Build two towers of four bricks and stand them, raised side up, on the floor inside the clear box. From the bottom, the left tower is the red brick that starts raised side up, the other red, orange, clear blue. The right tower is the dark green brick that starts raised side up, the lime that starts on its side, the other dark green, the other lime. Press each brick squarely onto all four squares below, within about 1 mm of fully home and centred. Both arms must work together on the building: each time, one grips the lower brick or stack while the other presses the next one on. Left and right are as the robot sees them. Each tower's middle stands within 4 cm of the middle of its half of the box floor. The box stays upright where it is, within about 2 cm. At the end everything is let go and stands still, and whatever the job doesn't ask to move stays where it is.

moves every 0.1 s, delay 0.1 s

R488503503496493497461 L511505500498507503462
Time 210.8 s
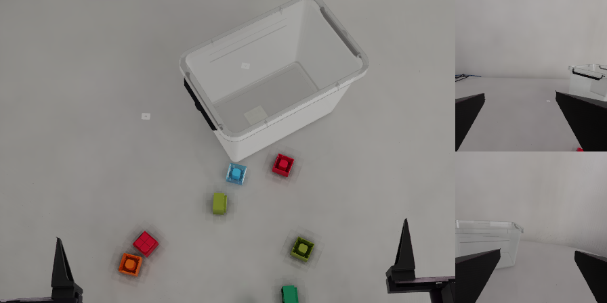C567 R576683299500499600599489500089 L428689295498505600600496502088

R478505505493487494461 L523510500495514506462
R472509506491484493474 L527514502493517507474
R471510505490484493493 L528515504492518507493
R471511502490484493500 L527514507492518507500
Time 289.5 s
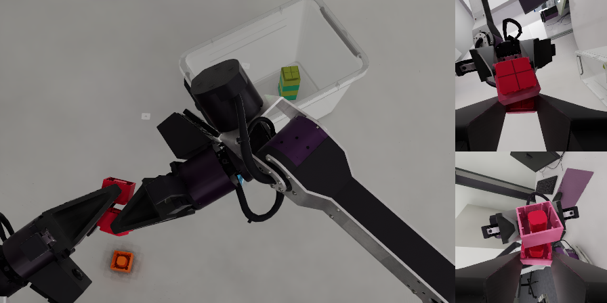C567 R469648287414535462522591534031 L471644298583475551501591542031

R503501502505495513490 L500502501
R503502502504496511490
R503502502504496509490
R502502503502498505490
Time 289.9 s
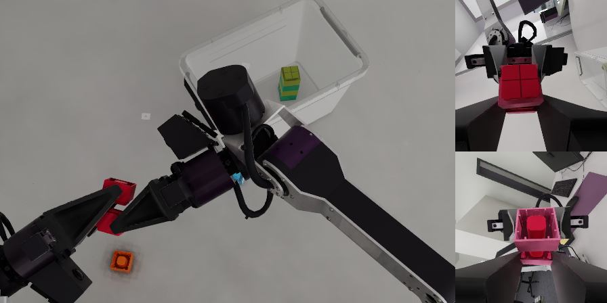C567 R468649287413523457504591541031 L471644298583476551501591542031

R500501505
R501501504
R501502504
R501502503
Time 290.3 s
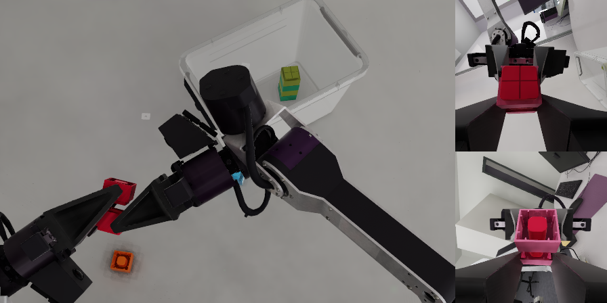C567 R468649287412521456500591542031 L471644298583476551501591542031

R501502503
R502501503
R502501503
R501501503
R501502503
R501502502
R501502502
R501502502
R501502502
R501502502
R501502502
R501502502
R501502502
R501501501
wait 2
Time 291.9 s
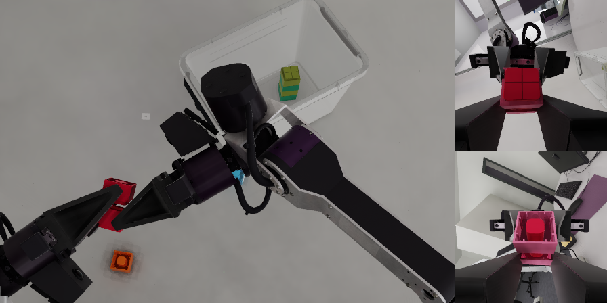C567 R468649288412521457500591542031 L471644299583476551501591541031

hold
R500499502500499500490
R499498504500498499490
R498497507
R498496508
R500497508502500500490
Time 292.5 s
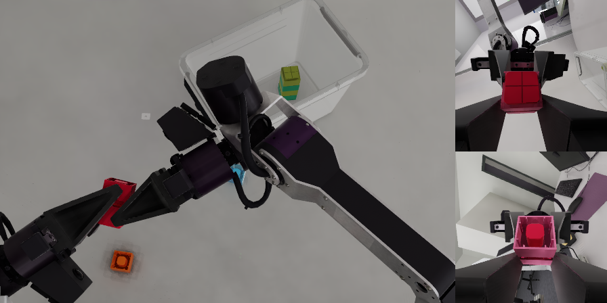C567 R468648290413521455501591542031 L471644299583476551501591541031

R501497507
R502497508
R504497508
R505497508503502501490
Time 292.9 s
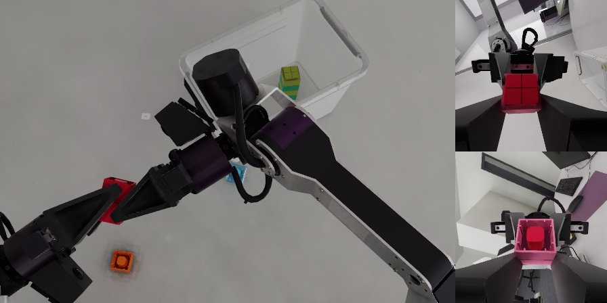C567 R468648290414522453500591541031 L471644299582476551501591541031

R506496508503502501490
R506495508502502501490
R506495508502502501490
R504494512503502501490
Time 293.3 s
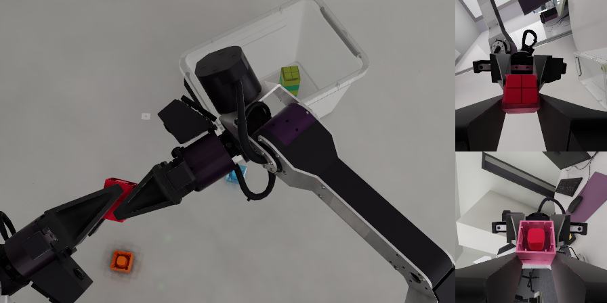C567 R469648291414522453500591542031 L472645299583476551501591541031

R503492516503503501490
R501491520504503501490
R501490522504504501490 L501501498
R503491521505504501490 L502502497
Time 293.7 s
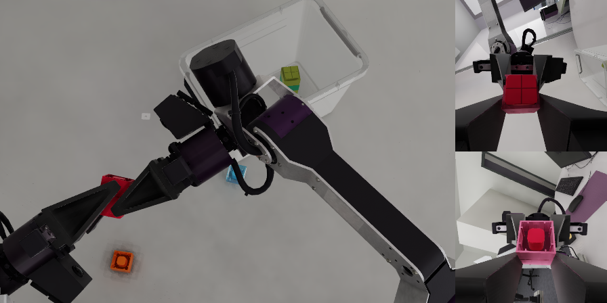C567 R468647292415522452500591542031 L470644300581475553501591541031

R505492519505505502490 L504503495500503501490
R506495512504505502490 L504504494500504501490
R506498507503505502490 L505504493500504502490
R506499503503504502490 L505503492500504502490
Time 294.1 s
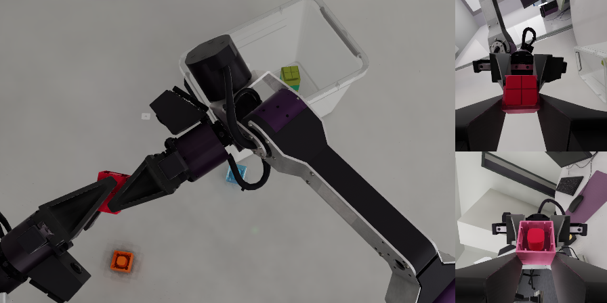C567 R467647293415522451500591541031 L470644301580475554501591541031

R505497502503504501490 L505501493501503501490
R504497501503503501490 L504499494501503500490
R504497499502503501490 L503499495
R503498497502503500490 L503499495
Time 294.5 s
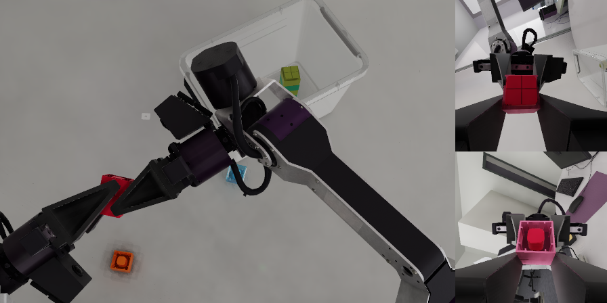C567 R468648292414521452499591541031 L471645300582476553501592540031

R502499495 L502499496
R502499494501502500490 L502498497
R501498495 L501497498
R501498497 L500497498
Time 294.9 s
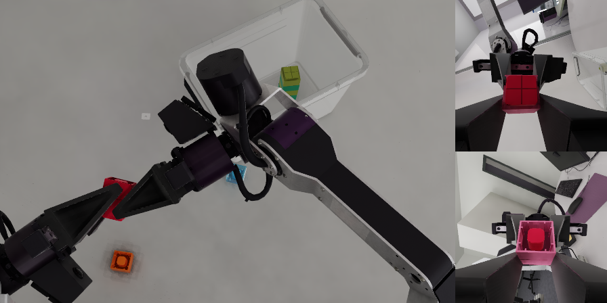C567 R468649291414521454500591541031 L471645299583477551501592540031

R501496498 L500497499
R501496498 L500497499
R501496497 L500497499
R501496497 L500497499
R501496498 L500497499
R501496498 L500497499
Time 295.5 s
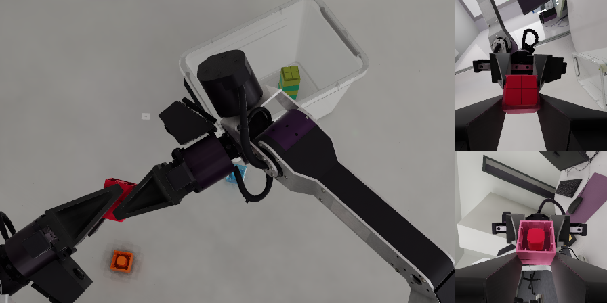C567 R468649291413521454500591541031 L471646299583477551501592540031

R501496498 L500497499
R501496498 L500497499
R501496498 L500497499
R500496497 L500497499
R500496497 L500498499
R501497498
R501498499
R501498499
R501498499
R501497498
R500498498
R500498499
R501498499
R501498499
R500498499
R500498499
R500498499
R501498499501500500514
R501498499501500500514
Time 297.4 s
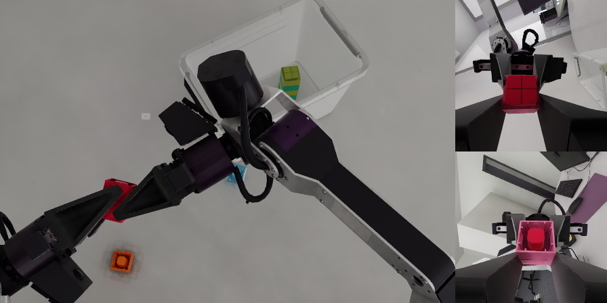C567 R469648291413521454500591541031 L471645299583476551501591540031

R500498499501500500512
R500498499
R500497499
R500498499
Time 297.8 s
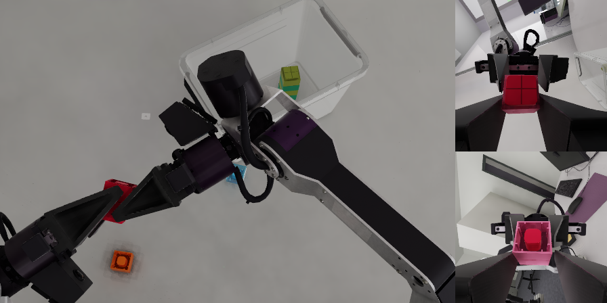C567 R469649291414521454500591541044 L471645298583476550501591541031

R500498499
R512502505503500500506
R525507512505500499506
R527507515503502498500
R515519512507502496500
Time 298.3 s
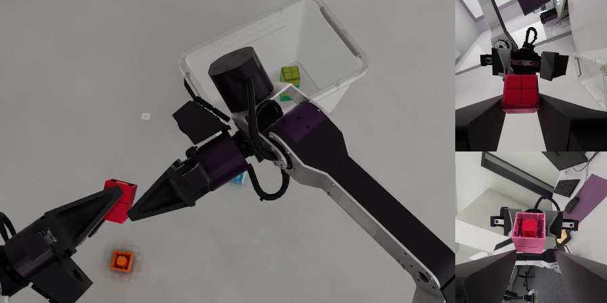C567 R473650292414523454499589546049 L471645298583476551501591541031

R503532506512501495500
R498533502510500495500
R495536498510500494500
R492537497514500494500
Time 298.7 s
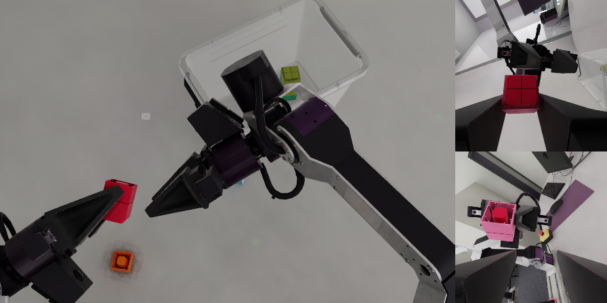C567 R476660296414534461506581559049 L471645298583476551501591541031

R493532495512499495500
R494529493512499496500
R493531494515499496500
R494527493513499496500
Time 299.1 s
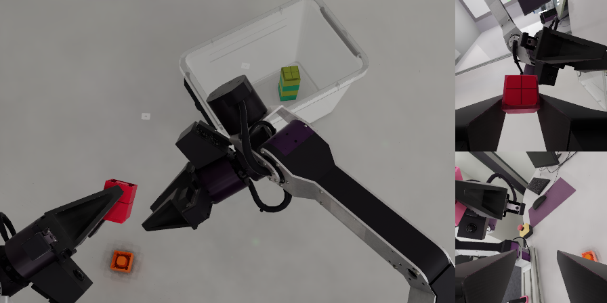C567 R474675297417546469511568572049 L471645298583476551501591541031

R493528492512499496500
R493530494515499496500
R493527493513499496500
R493528493512499496500
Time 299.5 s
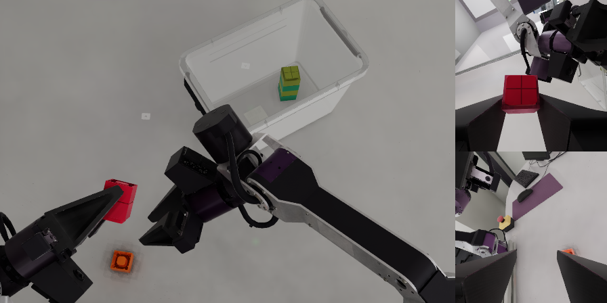C567 R471688296420556478515553583049 L471645298583476551501591541031

R492530494515499496500
R493528493513499496500
R493530492512499496500
R492533495514499495500
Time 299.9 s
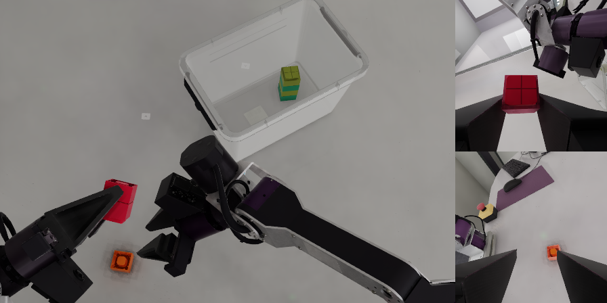C567 R468699295423563490518536592049 L471645298583476551501591541031

R494531494512499495500
R493536493511499495500
R493538495512499495500
R493537493510499494500
